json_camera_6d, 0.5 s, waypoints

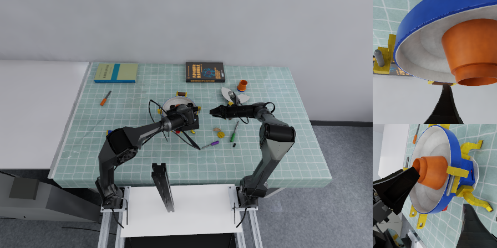R 136 -55 986, -86 3 52, 51 27 82, 27. L -28 -78 967, -13 -25 96, -99 13 -10, 58. Camera 968, 2 -52 -85
{"right": {"position": [0.136, -0.055, 0.986], "rotation": [0.109, -0.963, 0.245, 0.506, 0.266, 0.820], "gripper": 0.027}, "left": {"position": [-0.028, -0.078, 0.967], "rotation": [0.103, 0.960, 0.259, -0.987, 0.132, -0.097], "gripper": 0.058}}

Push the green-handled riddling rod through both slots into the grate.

{"right": {"position": [0.135, -0.055, 0.986], "rotation": [0.109, -0.963, 0.245, 0.507, 0.265, 0.820], "gripper": 0.027}, "left": {"position": [-0.028, -0.075, 0.948], "rotation": [0.111, 0.964, 0.240, -0.985, 0.139, -0.104], "gripper": 0.058}}
